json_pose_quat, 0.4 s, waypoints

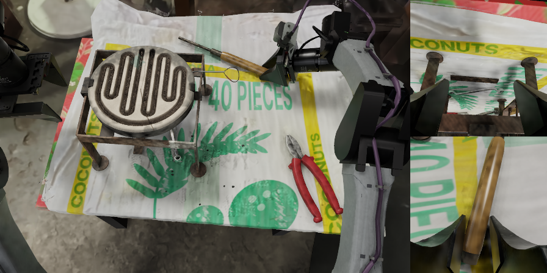R 581 -177 21, 28 86 -41, 96 -26 11, 31. L 424 312 114, 0 -5 -100, 100 6 0, 87. Camera 73 8 646, 44 -3 -90, -2 -100 2
{"right": {"position": [0.581, -0.177, 0.021], "rotation": [0.289, -0.649, -0.534, -0.457], "gripper": 0.031}, "left": {"position": [0.424, 0.312, 0.114], "rotation": [0.019, 0.686, 0.727, -0.018], "gripper": 0.087}}

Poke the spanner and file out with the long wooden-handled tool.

{"right": {"position": [0.561, -0.179, 0.016], "rotation": [0.340, -0.663, -0.484, -0.459], "gripper": 0.033}, "left": {"position": [0.422, 0.312, 0.114], "rotation": [0.015, 0.687, 0.727, -0.021]}}
